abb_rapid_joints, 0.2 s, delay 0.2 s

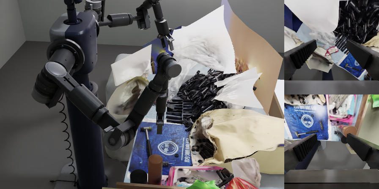R joints -31 64 78 -98 50 148 28, 458 -380 337, -2 0 -100, 3 -100 0, 74. L joints 8 52 -37 -101 107 -114 87, 463 386 336, 28 1 -96, 62 -77 18, 73. Camera 502 -1497 1273, -9 82 -56, 99 11 0
T_ROB_R: MoveAbsJ [-31.2,64.0,77.9,-97.9,50.3,148.4,27.6], vmax, fine, tool0;
T_ROB_R: g_MoveTo 73.9;
T_ROB_L: MoveAbsJ [7.8,52.4,-37.4,-100.5,106.8,-114.3,87.2], vmax, fine, tool0;
T_ROB_L: g_MoveTo 73.5;

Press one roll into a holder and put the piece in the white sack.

T_ROB_R: MoveAbsJ [-36.4,62.4,75.4,-108.4,48.3,137.9,30.5], vmax, fine, tool0;
T_ROB_R: g_MoveTo 65.7;
T_ROB_L: MoveAbsJ [10.2,56.5,-34.3,-99.8,109.1,-110.9,90.2], vmax, fine, tool0;
T_ROB_L: g_MoveTo 68.0;
